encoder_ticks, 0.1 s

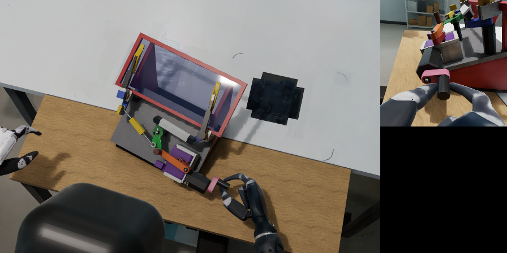R joints -6 1 -13 -20 -26 18 47, 394 -95 87, 21 94 -26, 98 -18 12, 14, tips 1 93 167, 1 132 180, -12 97 120, -32 101 120, -51 103 119. L joints 18 47 30 -44 12 11 -21, 310 324 214, 53 -50 -69, 82 8 57, 37, tips -13 106 157, -14 164 162, 5 116 106, 20 117 104, 41 119 105. Camera -16 -147 1315, 39 13 -91, 31 -95 0
1981,2062,1905,1821,1758,2254,2578,14,1,93,167,1,132,180,-12,97,120,-32,101,120,-51,103,119,2251,2579,2388,1550,2183,2175,1809,37,-13,106,157,-14,164,162,5,116,106,20,117,104,41,119,105

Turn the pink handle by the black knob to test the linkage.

1981,2079,1890,1806,1747,2250,2594,0,1,93,167,1,131,180,-12,97,120,-32,101,120,-51,103,119,2246,2579,2387,1547,2184,2178,1811,40,-13,106,157,-14,164,162,5,116,106,20,117,104,41,119,105
